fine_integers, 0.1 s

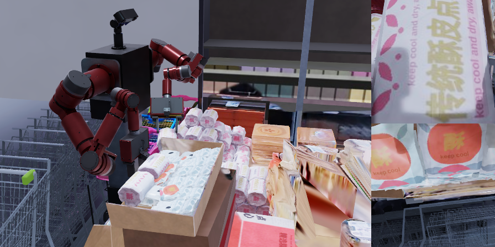R 293 -436 261, 2 1 -100, -2 -100 -1, 78. L 308 -165 327, 25 -62 -75, -93 -36 -1, 72. Camera 945 -1677 954, -32 88 -34, 94 34 0
29290,-43609,26066,-31348,244,-315,7788,30800,-16473,32742,21568,-14767,8268,7169

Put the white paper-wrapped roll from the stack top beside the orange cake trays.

29289,-43609,26066,-31348,244,-315,7788,31239,-16531,32823,21718,-14591,8333,2961
